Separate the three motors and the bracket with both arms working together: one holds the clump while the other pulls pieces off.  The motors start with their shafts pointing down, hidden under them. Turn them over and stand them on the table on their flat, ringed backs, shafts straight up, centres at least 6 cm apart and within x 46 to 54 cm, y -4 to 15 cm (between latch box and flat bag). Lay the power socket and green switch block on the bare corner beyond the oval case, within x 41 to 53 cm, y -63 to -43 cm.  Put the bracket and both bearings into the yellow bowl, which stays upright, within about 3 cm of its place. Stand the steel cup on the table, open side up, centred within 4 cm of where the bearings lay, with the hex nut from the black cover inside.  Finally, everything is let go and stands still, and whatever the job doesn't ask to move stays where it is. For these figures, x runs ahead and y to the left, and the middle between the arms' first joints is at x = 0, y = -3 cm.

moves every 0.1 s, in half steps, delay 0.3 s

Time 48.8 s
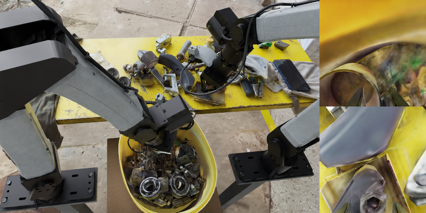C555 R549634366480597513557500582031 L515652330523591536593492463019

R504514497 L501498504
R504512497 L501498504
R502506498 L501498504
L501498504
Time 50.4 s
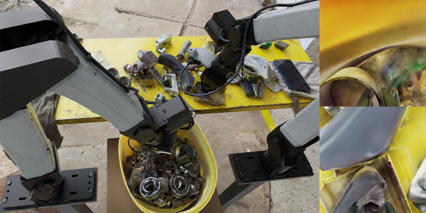C555 R549636366481597512557501582019 L515652331522590537593492464009

R500432500 L504368501
R499412504 L500354498
R499404504 L484366491497500507492
R502408498 L470380486493500514492
R503436493 L466428485493500516492
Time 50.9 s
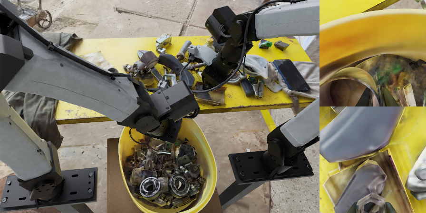C555 R549632366482598511557501582019 L518636332527588539592488464009

R504462491 L468468484493500516492
R504480491 L469502486495500513492
R503482495 L477506488496500511492
R500480500 L489500494
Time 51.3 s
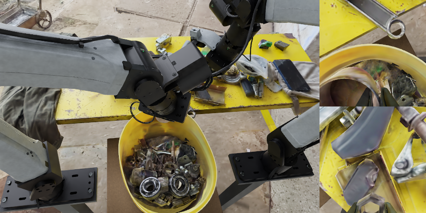C555 R548621368481597513557500582019 L519617333528587540592487464009

R498480502 L493498495
R497480505 L496496499
R497484507 L500494502
R499492504 L500494502
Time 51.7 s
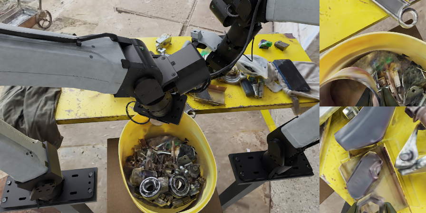C555 R549621366483598510558502582019 L516618331522590538593492464009

L502494502
L504494501
L503494504
L502496502
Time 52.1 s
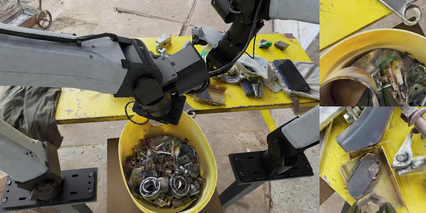C555 R549618366481598512558501582019 L515618331521590537593493464009

L502496502
L502498502
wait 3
L476488513
L452478524498502500492
L431470531
L418482527495508505492
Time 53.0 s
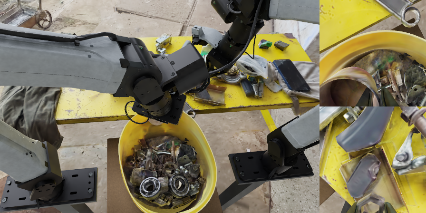C555 R549618366482598512558501582019 L515618331522590538593492465009

L416496519492512510492
L417508513488516513492
L415520512486518513492
L416528509486518511492
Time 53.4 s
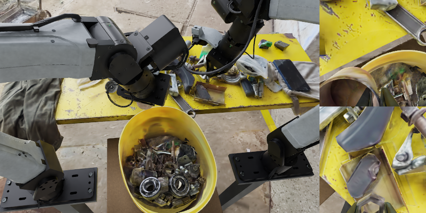C555 R549618366482598512558501582019 L507610338524588542594489469009

L420530508486518509492
L424532510486520509492
L427532511487522507492
L429534511487522505492
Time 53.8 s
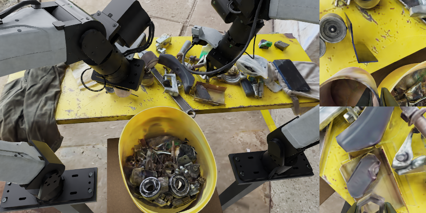C555 R549618366482598512558501582019 L493608345521588542595492470009

L433538510488522502492
L437538513490522500492
L447540511490522500492
L465564507489522498492
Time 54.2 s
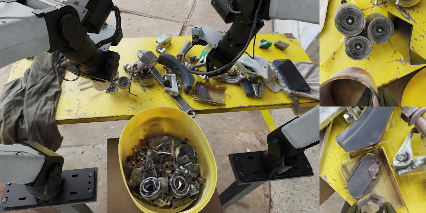C555 R549618366482598512558501582019 L476610351517590539595495470008

L480582504491522498492
L492582502493520495492
L503572504497516495492
L512558508503512493492
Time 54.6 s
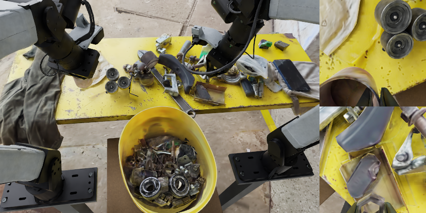C555 R549618366481598512557501582019 L465613355515592537595497469008

L515554505502510491492
L515550501500508492492
L515544501498508492492
L514540499498508492492
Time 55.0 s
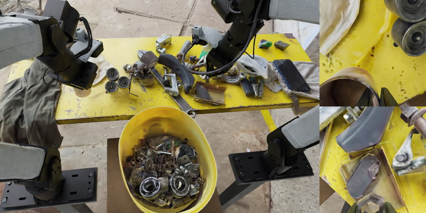C555 R549618366481597512557501582019 L463624355515593534594497465008

L513538495498508492492
L513536493496506493492
L511536492496506493492
L511536492496506493492
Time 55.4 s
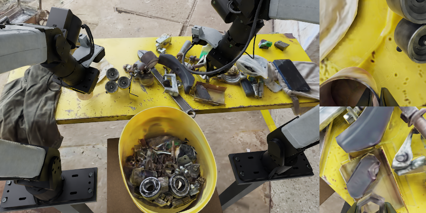C555 R549618366481597512557501582019 L463629356516592535593497464008

L510532490494506493492
L510526490494506493492
L511522492494506493492
L510520490494506493492
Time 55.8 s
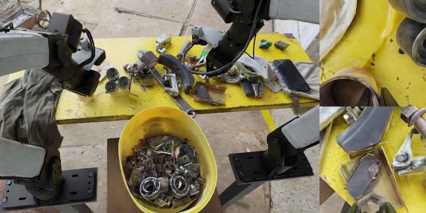C555 R549618366481597512557501582019 L463631356516592535593498464008

L510520488494506493492
L510520488494506493492
L510518488495506495492
L507512493497504496492
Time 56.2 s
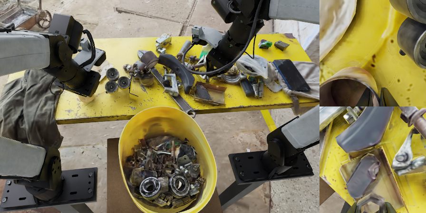C555 R549618366481597512557501582019 L463632356516592535593498464008

L505504497
hold
hold
hold
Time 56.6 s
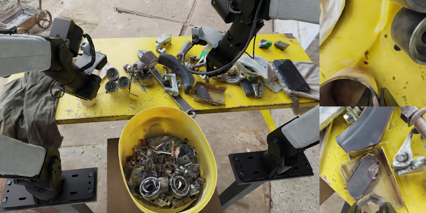C555 R549618366481597512557501582019 L464634355519592533592494462008

hold
L500500498498500500514
L500502498498500500512
L500500498498500500510
hold
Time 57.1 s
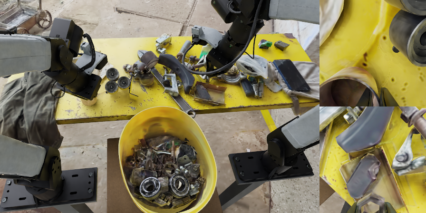C555 R549618366481597512557501582019 L464634355520592533592494461009

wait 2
L489474488
L479448478
L470422472
L478432482
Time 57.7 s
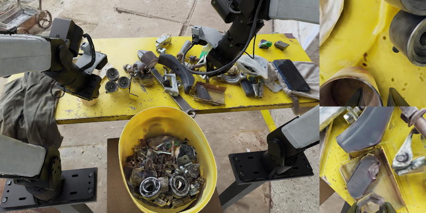C555 R549618366481597512557501582019 L464634355520592533592494461020

R471494496500496500490 L465448477498498502500
R441488492500492502490 L447466470491496504500
R416480491500490502490 L426460470491492504500
R438482497 L447462480
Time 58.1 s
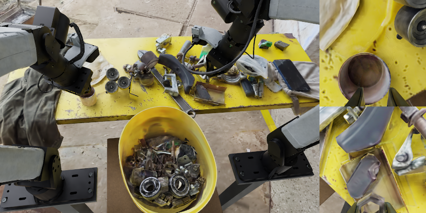C555 R548618366481597512557501582019 L460625352519592534593495462020

R442482498500498502490 L448462478496500503528
R442484494500498500490 L444464475495502503528
R427480493500496500490 L427460474495498505515
R439482492 L445466481
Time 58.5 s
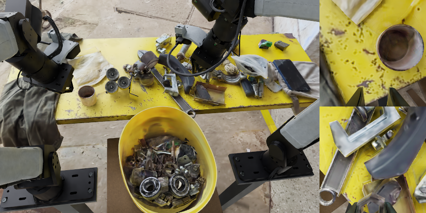C555 R538617365479597511550501586019 L450622350515594532595495469020

R443486493502498498490 L448470478495502503500
R443488493502498498490 L442470477492502502500
R429488490502494498490 L426464477493498504500
R445490493 L445470481
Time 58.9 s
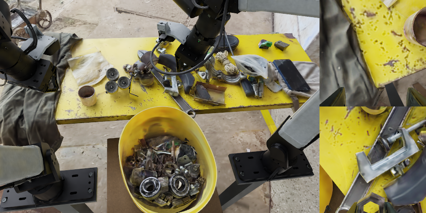C555 R526614364476597510546502589019 L439617346511595530596497473047

R446494495502500498490 L448470478495502503500
R442496496501500496490 L446470474494500501500
R427498493502498498490 L428464476495496503500
R442498494 L445470481
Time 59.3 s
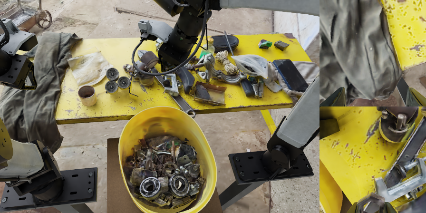C555 R515612362475596509541502591019 L427613344508596528597499477047

R443502493 L475482487
R438504495501504496490 L498492490496506499500
R421506494 L505494493
R443508493 L501492496
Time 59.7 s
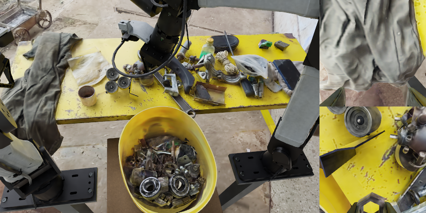C555 R504612361474596508537502593019 L417609341505596526598500481047

R448512494501504496490 L500490498
R446512495501506496490 L500490498
R425514495 L500492498
R443514493
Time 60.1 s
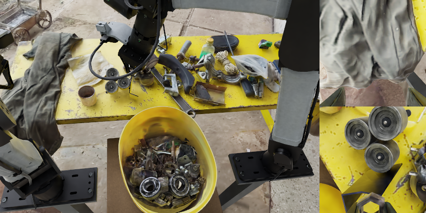C555 R491613359473596508536502593019 L417609340506597525598499478047

R447518491501504496490
R445516493501504494490
R430516496503504495490
R445518493503502495490
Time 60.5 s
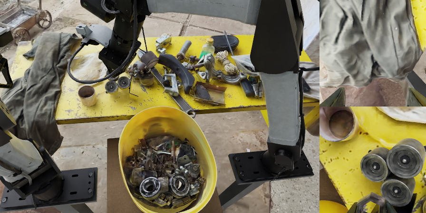C555 R480615358473596508535502594019 L417608340507597524598499478047

R461520490500502492490
R472516492500504492490
R467512499503504493490
R476516495503504493490
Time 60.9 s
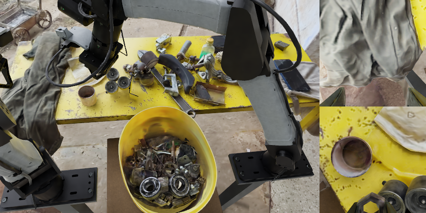C555 R469617357472596508534502594019 L417608340507597524598499478047

R484516493500504492490
R489516494500504492490
R489514498501504494490
R491514498501504494490
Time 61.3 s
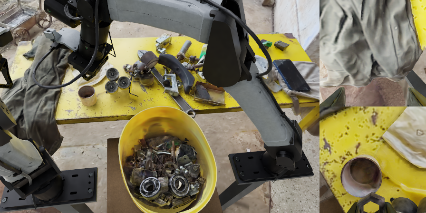C555 R463617357471596508534502594019 L417608340507597524598499478047

R493516495500504492490
R489516494503504493490
R497516495502504491490
R505516495500504492490
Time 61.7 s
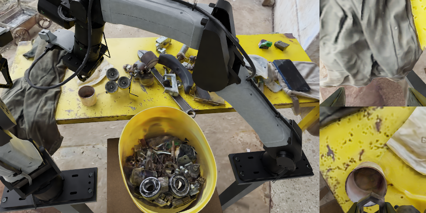C555 R460618357472596508534502594019 L417608340507597524598499478047

R508512498500504492490
R508512500501504494490
R506512501503504493490
R506514501503504493490
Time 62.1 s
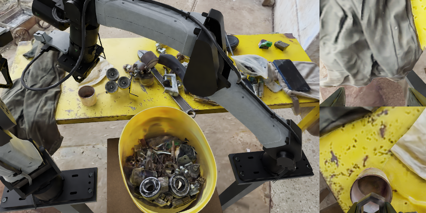C555 R458618356472596508534502594019 L417608340507597524598499478047

R506512501501504496490
R502510500
R502506498
R496496499
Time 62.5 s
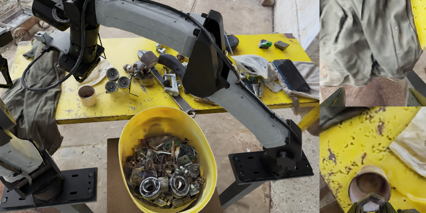C555 R458619356474596508535501594019 L417608340506597524598499478047

R496494501
R494490501
R496490503
R498492502
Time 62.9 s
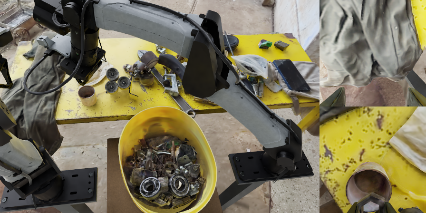C555 R459621356476597508536501593019 L417608340506597524598499478047

R498492502
R500492500
R500490500
R500490500
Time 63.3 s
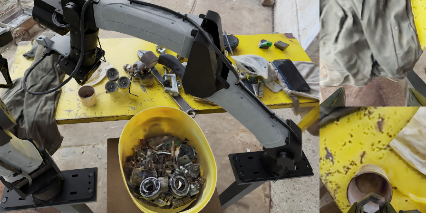C555 R459621356476597508536501593019 L417608340506597524598499478047

R500510498
R500524498
R499532496
R489520498503498505490
R484508501504498509490
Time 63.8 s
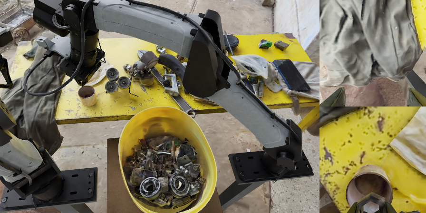C555 R459623355477597508536501593019 L417608340506597524598499478047

R484498501504498509490
R487496499504498507490
R489496498504498507490
R491500498503498505490
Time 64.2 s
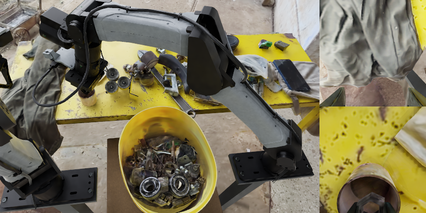C555 R460630355479597507536501593019 L417608340506597524598499478047

R493502497
R491494498
R493490497
R496486499
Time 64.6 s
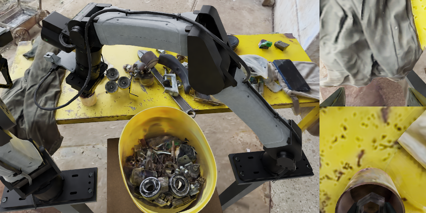C555 R460633355477597508535501594019 L417608340506597524598499478047

R498486498
R498486498
R498484498
R498486498
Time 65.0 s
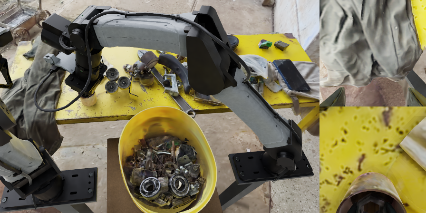C555 R459634355476597508535501594019 L417608340506597524598499478047

R498490498
R500496500
hold
hold
